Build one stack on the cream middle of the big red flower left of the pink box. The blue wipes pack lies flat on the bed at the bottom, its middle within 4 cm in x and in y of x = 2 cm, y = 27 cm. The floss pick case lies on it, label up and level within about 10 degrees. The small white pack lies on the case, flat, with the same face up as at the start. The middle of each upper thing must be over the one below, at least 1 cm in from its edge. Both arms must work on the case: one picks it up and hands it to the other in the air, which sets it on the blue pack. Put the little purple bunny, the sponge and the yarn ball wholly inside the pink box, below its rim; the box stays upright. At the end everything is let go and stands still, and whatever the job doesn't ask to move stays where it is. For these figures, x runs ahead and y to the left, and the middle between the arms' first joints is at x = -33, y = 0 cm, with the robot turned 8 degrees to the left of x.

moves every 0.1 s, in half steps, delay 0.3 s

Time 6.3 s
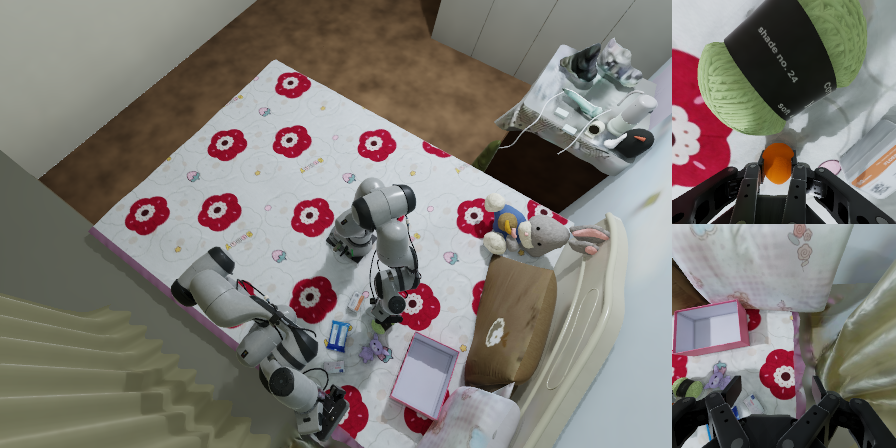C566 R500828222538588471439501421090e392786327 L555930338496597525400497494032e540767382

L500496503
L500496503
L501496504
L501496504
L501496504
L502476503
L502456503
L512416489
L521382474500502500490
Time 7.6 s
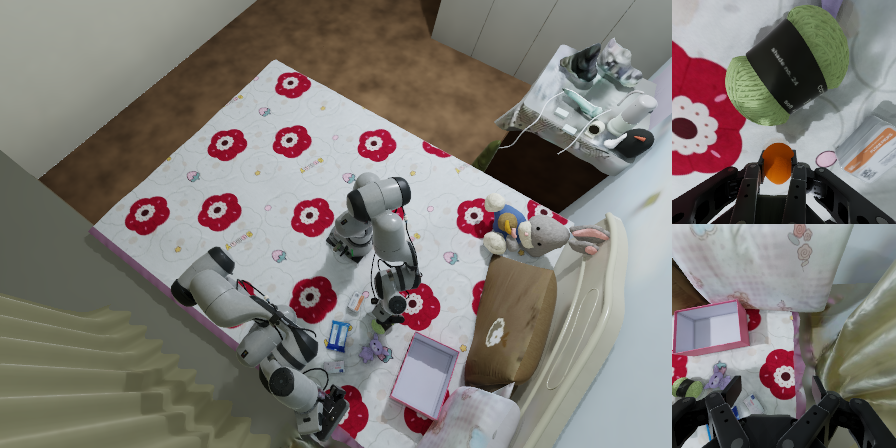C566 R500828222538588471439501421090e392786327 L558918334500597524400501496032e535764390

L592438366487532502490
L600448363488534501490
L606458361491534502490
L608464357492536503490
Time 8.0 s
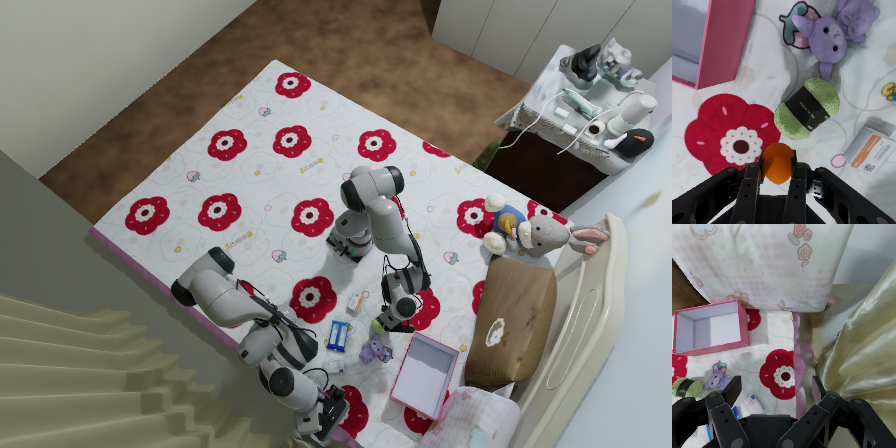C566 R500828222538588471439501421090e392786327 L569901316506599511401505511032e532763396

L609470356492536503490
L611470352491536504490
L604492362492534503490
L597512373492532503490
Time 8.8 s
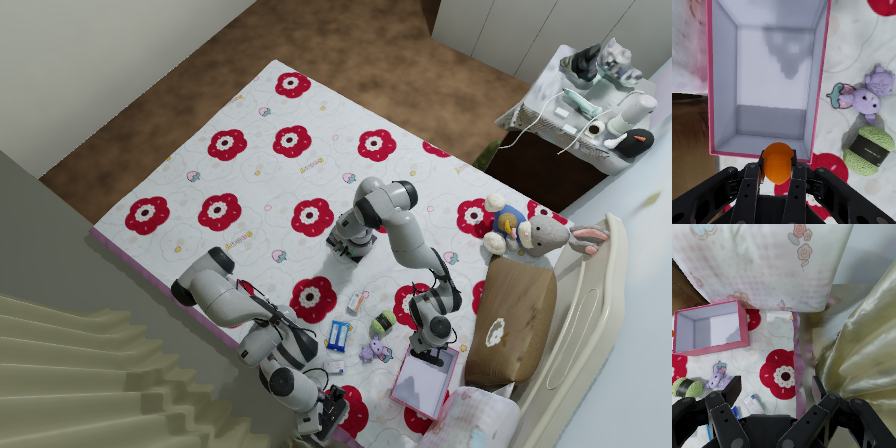C566 R500828222538588471439501421090e392786327 L596886279510599492409513540032e544767382

L516530485502506503490
L516518488502506503490
L516516491504506502490
L514518492504504502490
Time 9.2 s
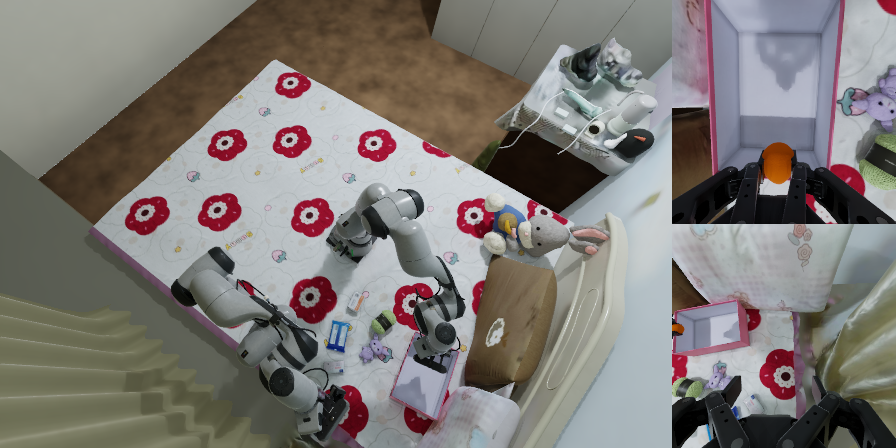C566 R500828222538588471439501421090e392786327 L598892276509599491410512542032e548770377

L512518493
L507518492
L501512494
L496506495
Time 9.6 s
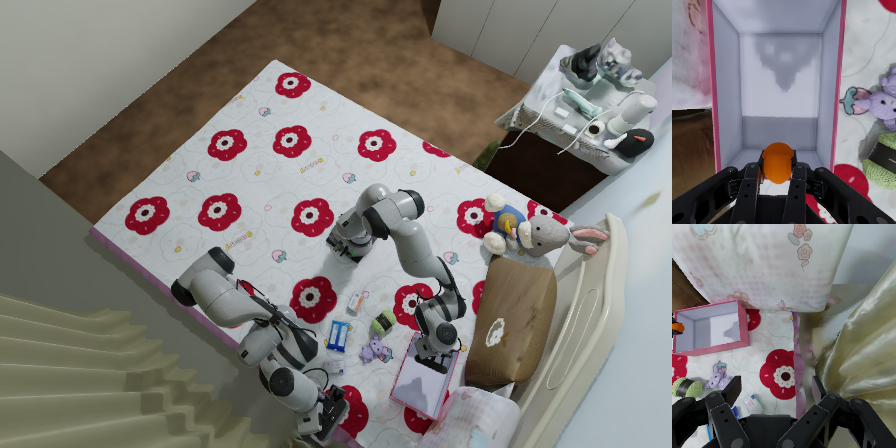C566 R500828222538588471439501421090e392786327 L600893275509599491411512543032e549771376

L494498499
L494494502
L495494504
L498494504
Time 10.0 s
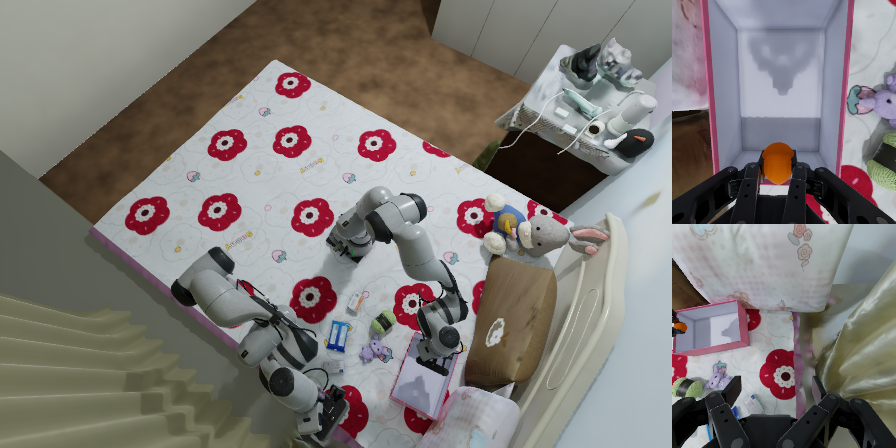C566 R500828222538588471439501421090e392786327 L600895274508599493411510544032e551772374

L499494506
L499494506
L498494504
L496494505
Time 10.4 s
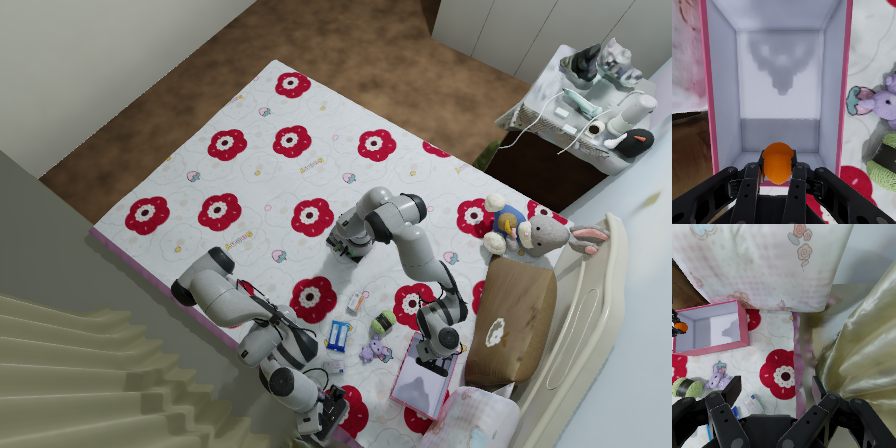C566 R500828222538588471439501421090e392786327 L600895274508599493411510544032e550772374

L496494505
L496496505
L496498505
L495500504
L495502504
L495502504
hold
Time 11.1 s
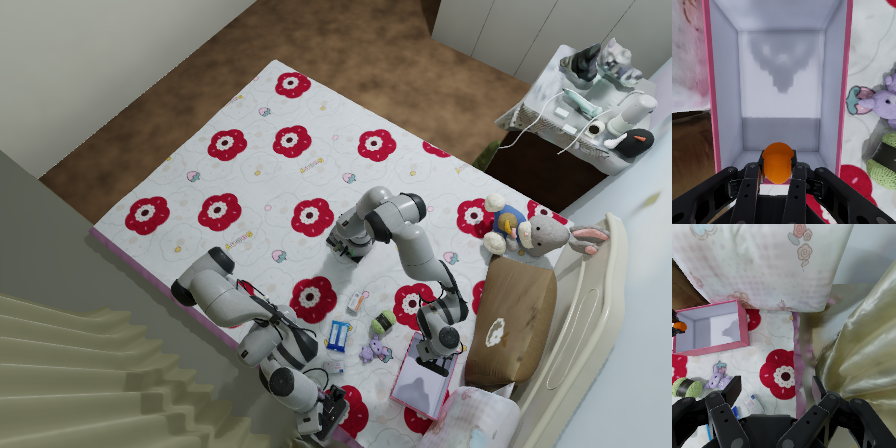C566 R500828222538588471439501421090e392786327 L600894274508599493411511544032e550772374

hold
hold
hold
hold
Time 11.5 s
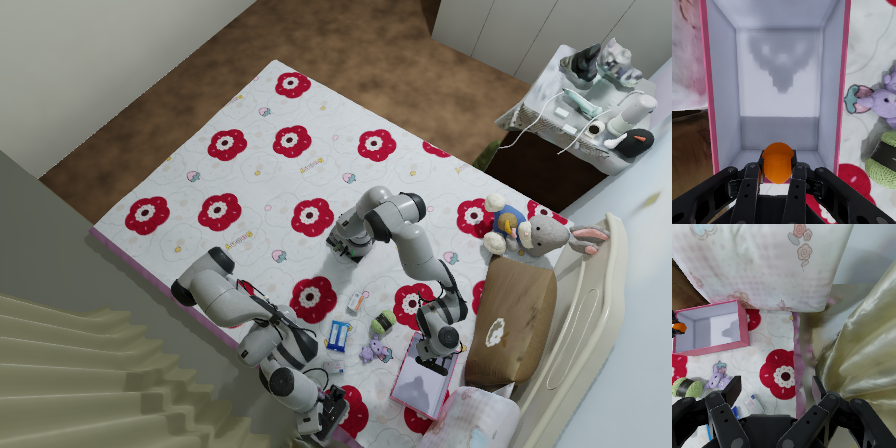C566 R500828222538588471439501421090e392786327 L600894275508599493411510544032e550772375

L512510503
L524520512
L530556513
L533588508
L529618498
L524638489
L522628483
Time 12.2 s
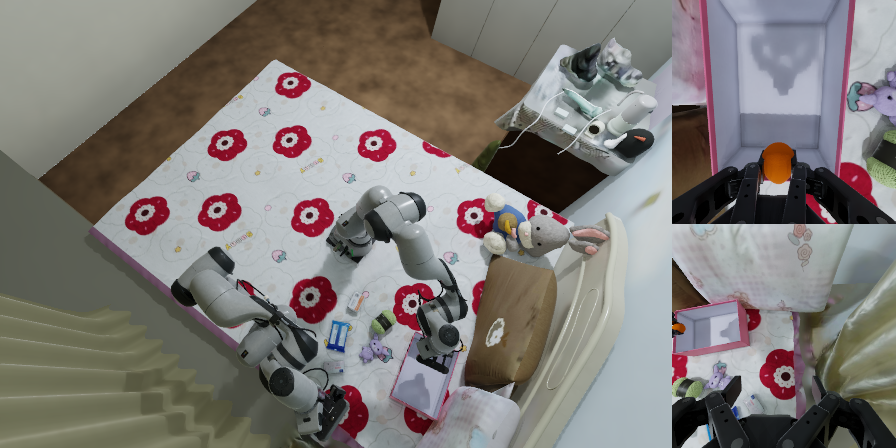C566 R500828222538588471439501421090e392786327 L602897277508599493410511543032e551773373

L521612482
L523584480
L524562479502504496490
L524538479501504494490
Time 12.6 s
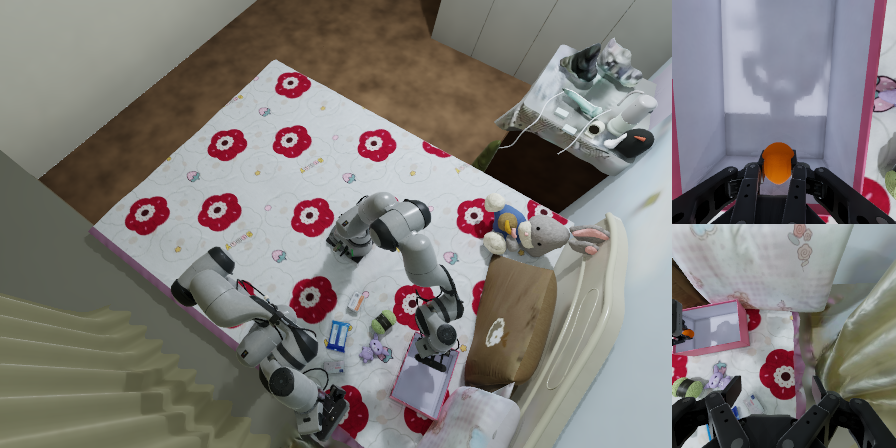C566 R500828222538588471439501421090e392786327 L602914278506600492410509542032e556777368

L524524482501504494490
L521518484501504494490
L519516486501504494490
L519518486
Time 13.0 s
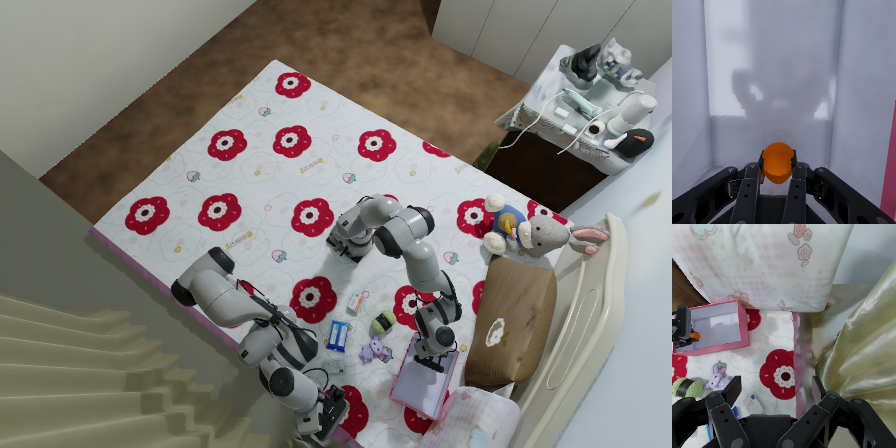C566 R500828222538588471439501421090e392786327 L602920277506600492410509542032e558781365

L519518486
L516518488500502497524
L512516489502502499524
L507512492500500500524
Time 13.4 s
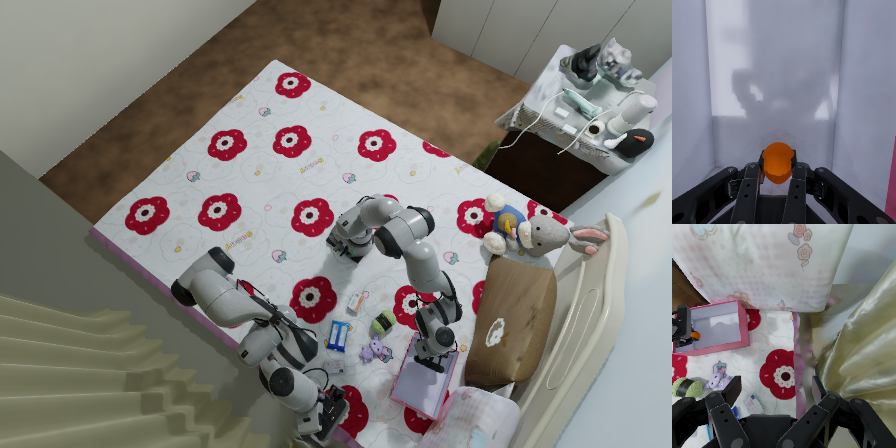C566 R500828222538588471439501421090e392786327 L604920277507599492411510544032e559782364

L503504498500500500516
hold
L498494504
L498494504
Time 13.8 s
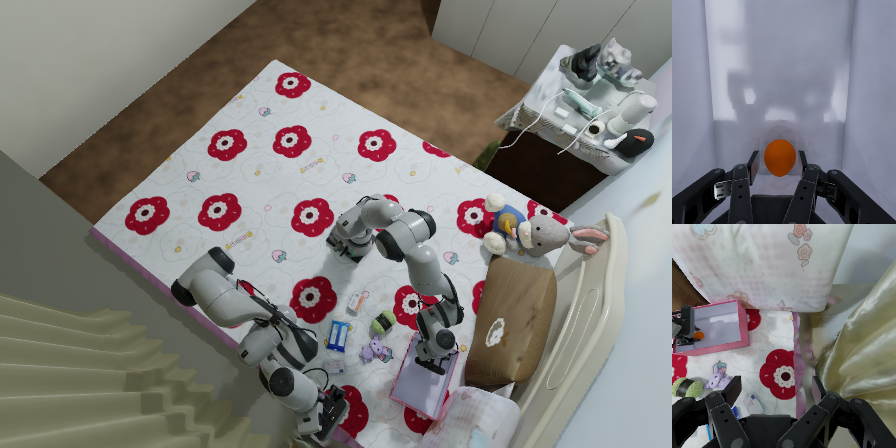C566 R500828222538588471439501421090e392786327 L605923275508599492411510544056e560783362

L498494504
L498494504
L498494504
L498494504
L498494504
L498494504
L498494504
L498496504
L496498505
L498500507
L496500508
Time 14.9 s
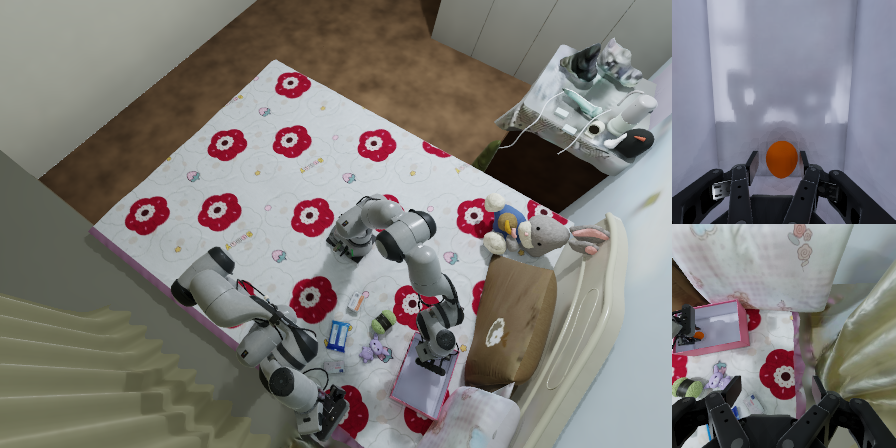C566 R500828222538588471439501421090e392786327 L605922275508599492411511544056e560783362

L496500505
hold
hold
hold
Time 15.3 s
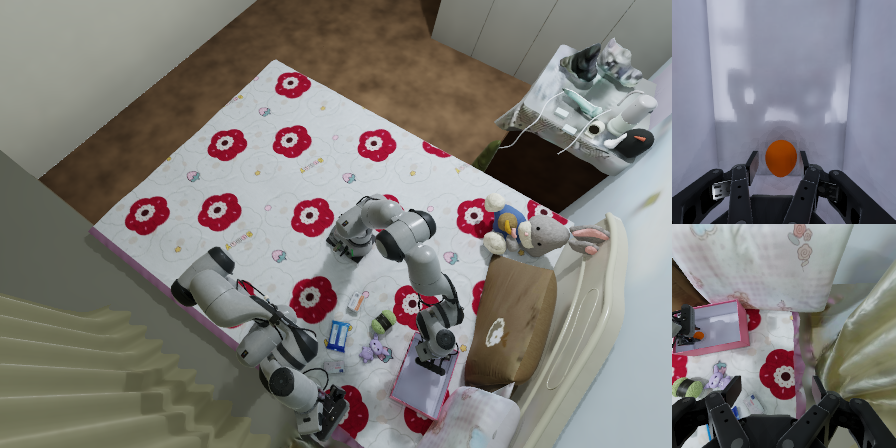C566 R500828222538588471439501421090e392786327 L605922275508599492411510544056e560783362

hold
L500480500
L500458503
L496414505
L492376509
L462352513500504503524
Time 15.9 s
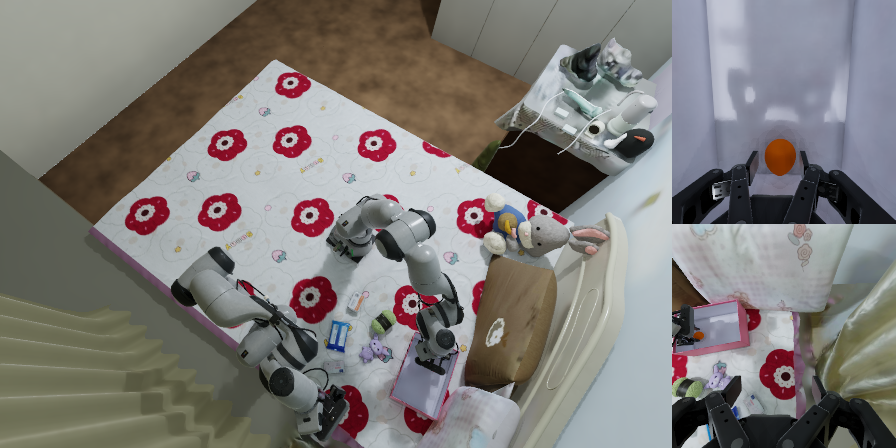C566 R500828222538588471439501421090e392786327 L605921275508599492411511544056e559781364

L432344516501510504524
L380390517500526507523
L342438516502540509509
L318490514503548510500
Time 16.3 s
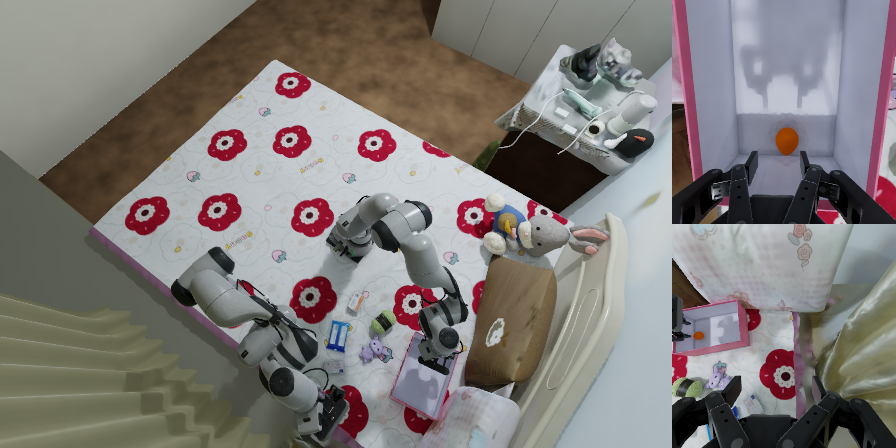C566 R500828222538588471439501421090e392786327 L604902276510599493411512544071e553775371

L311522511504550512500
L312532506504550512500
L316532501503550510500
L318530497502550509500
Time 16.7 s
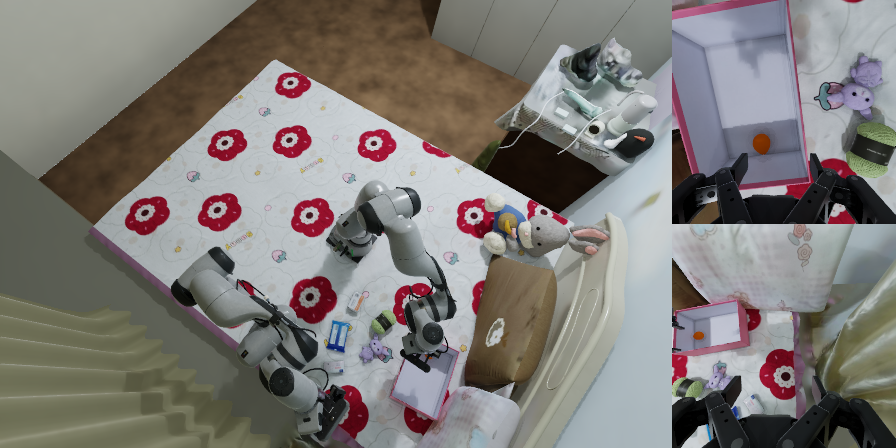C566 R500828222538588471439501421090e392786327 L577895279507600495424508565080e543768379

L319528495500550507500
L351550494499544508500
L381574491499538508500
L432580489498526507500
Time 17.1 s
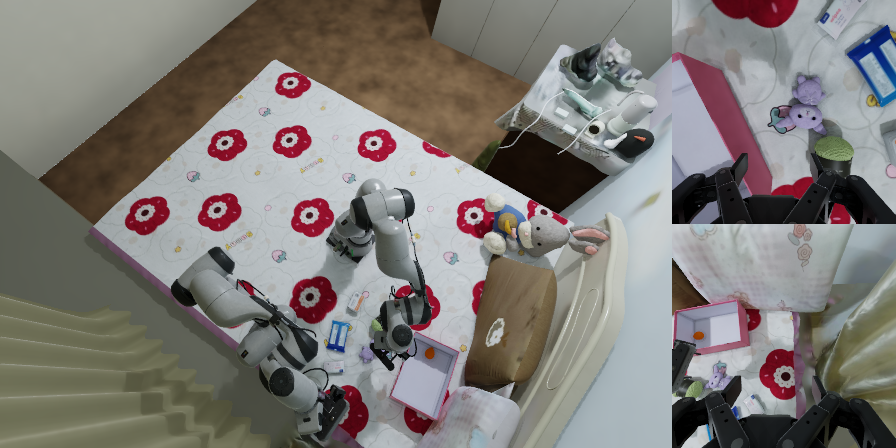C566 R500828222538588471439501421090e392786327 L550901281503600497442504581080e538767379

L466582481499518506500
L485562476499512506500
L492540473499508506500
L496522471498506504500
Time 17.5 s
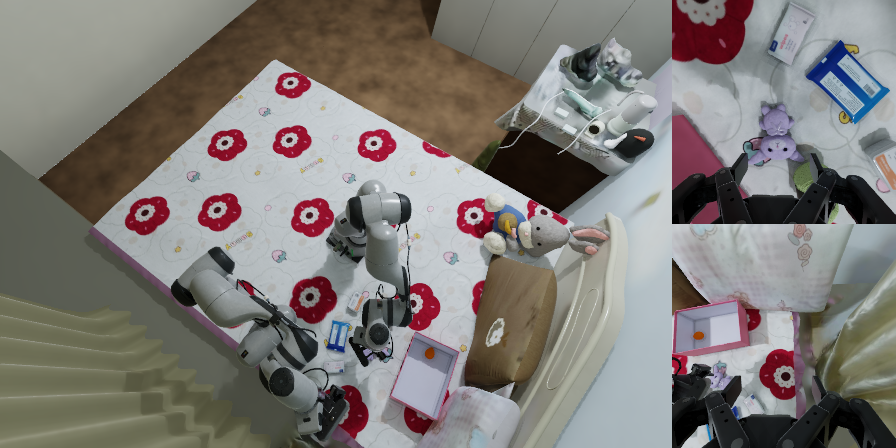C566 R500828222538588471439501421090e392786327 L539909283502600497452503588080e537768377

L499510468497504502500
L499506468497504502500
L499506468
L498508474
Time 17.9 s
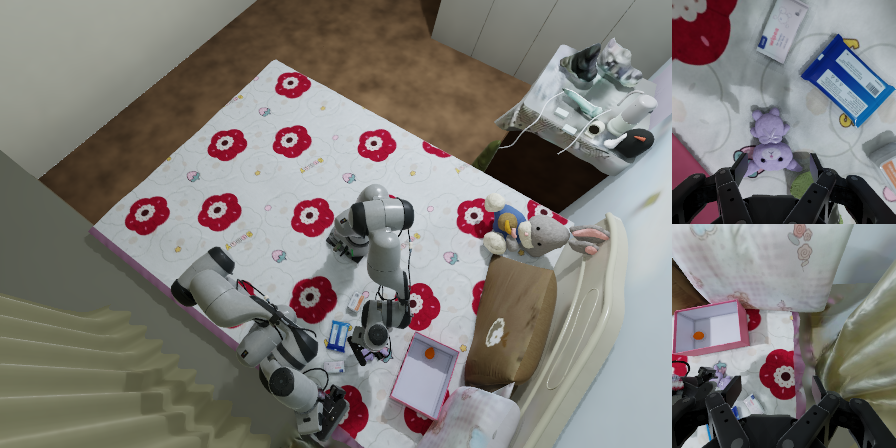C566 R500828222538588471439501421090e392786327 L538913283501600498453502588080e538770373

L496510481
L494510489
L496506495
hold
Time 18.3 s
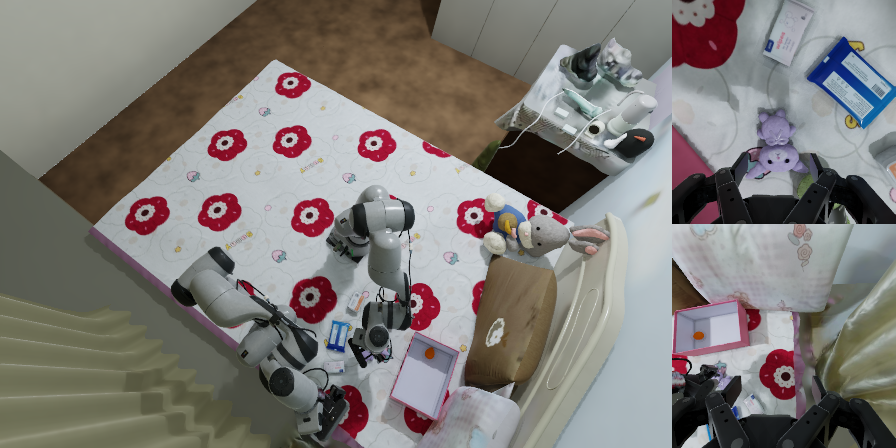C566 R500828222538588471439501421090e392786327 L538913280500600497454503589080e539771372

L501496502
L502494503
L501494504
L501494504
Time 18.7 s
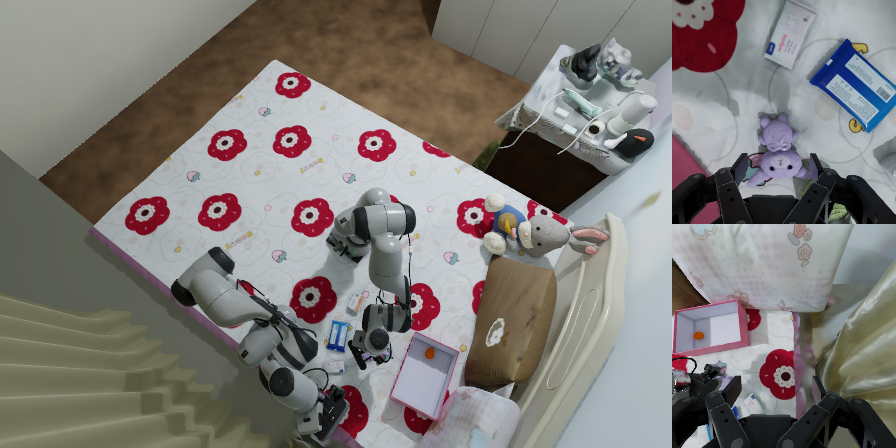C566 R500828222538588471439501421090e392786327 L538914279499600497454502589080e540772370

L501494504
L501494504
L501494504
L501494504
L501494504
L504516502500496500500
L507540500504492502500
L504568499504492502500
L500594497502492503500
L492598493502494503500
L490592493502494503500
L490564490
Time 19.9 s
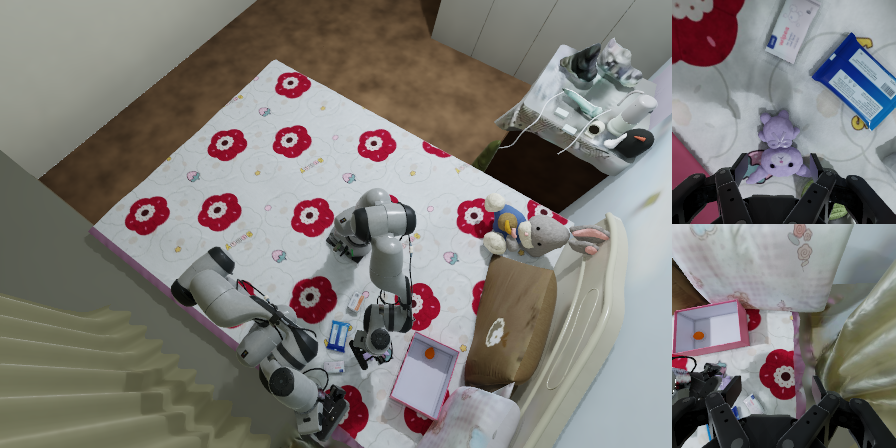C566 R500828222538588471439501421090e392786327 L540918280500600497453502588080e541773368

L494540485
L495522484
L498514487
L497514490
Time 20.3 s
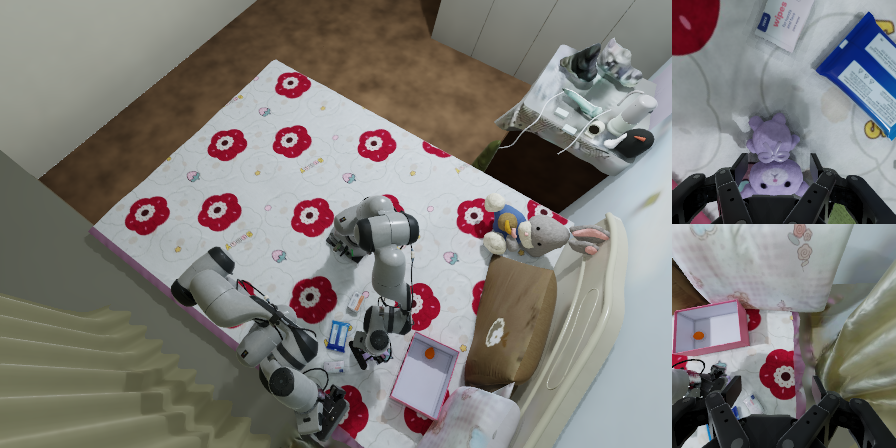C566 R500828222538588471439501421090e392786327 L539928280499600498453501588080e543777362

L497516492
L497516492500498500460
L497516492501498502460
L498512494501498502460
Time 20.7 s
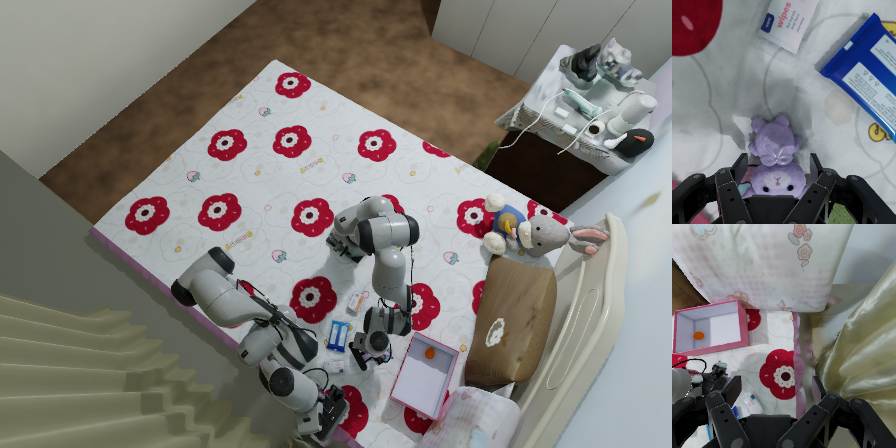C566 R500828222538588471439501421090e392786327 L539927279499600498452501588080e543778361

L499508496500500500460
L500502500500500500460
L501500502500500500461
L501498502500500500461
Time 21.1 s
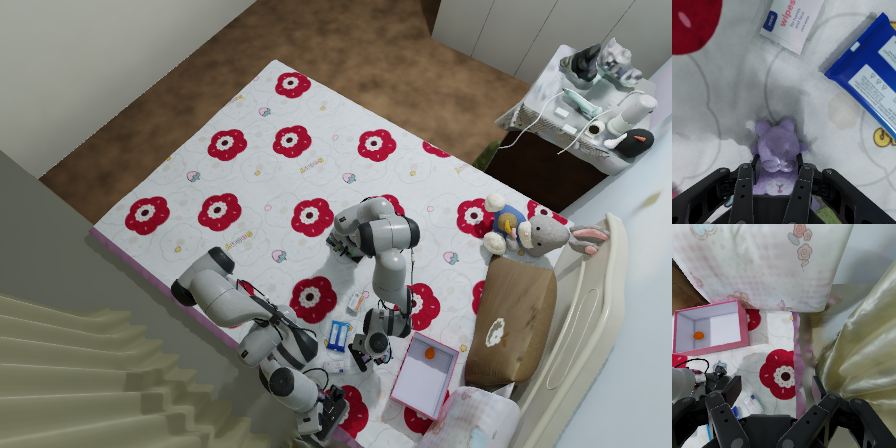C566 R500828222538588471439501421090e392786327 L538929279499600499451501587040e544779360

L501498502500500500461
hold
hold
L499480496
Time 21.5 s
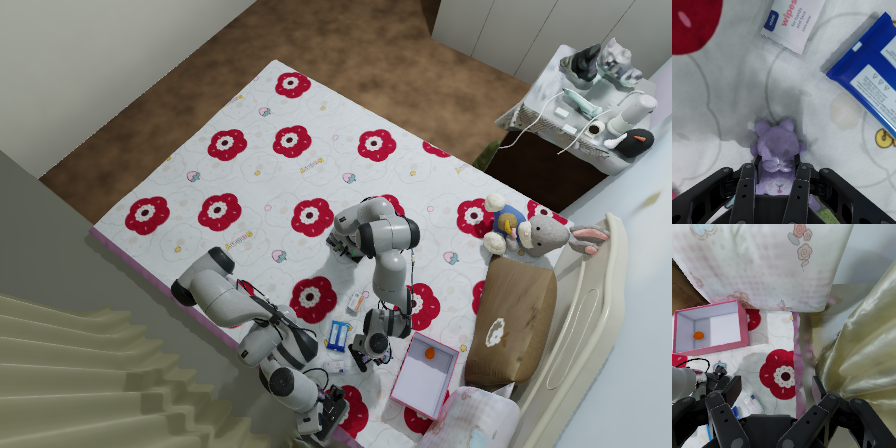C566 R500828222538588471439501421090e392786327 L538930278499600498451501587040e544779360

L497460490
L492420479
L487382472
L482340466
L480314467
L507318472501512502490
L533332480501522502490
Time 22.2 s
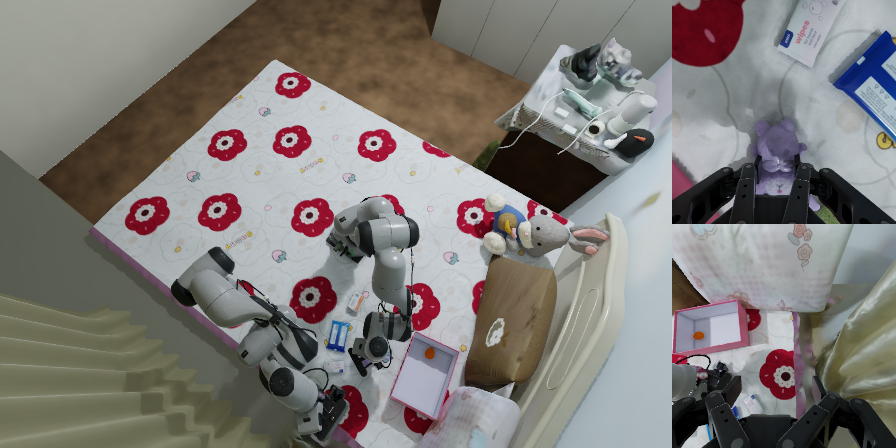C566 R500828222538588471439501421090e392786327 L538920272500600498450502587040e542777363

L576382495501544502490
L609426506503562500490
L635466514504576502490
L648486517506582501490
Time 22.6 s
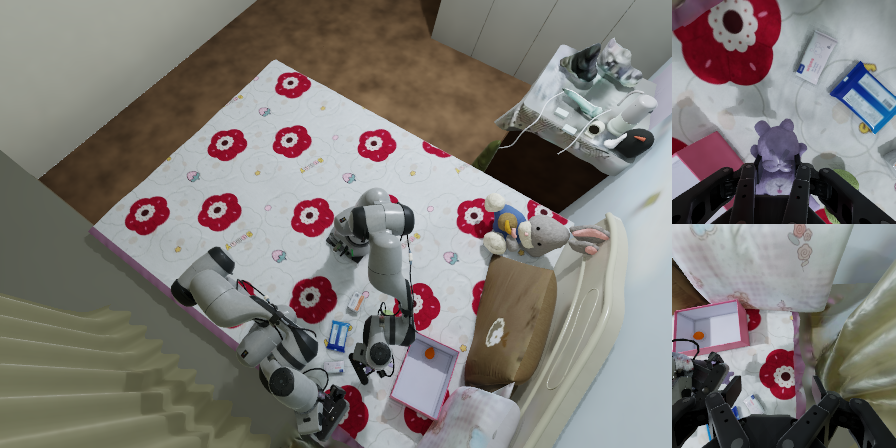C566 R500828222538588471439501421090e392786327 L542895265503600497459504591040e539771371

L654494515504584499490
L654496509502586499490
L644498502499582498490
L633500498498576497490
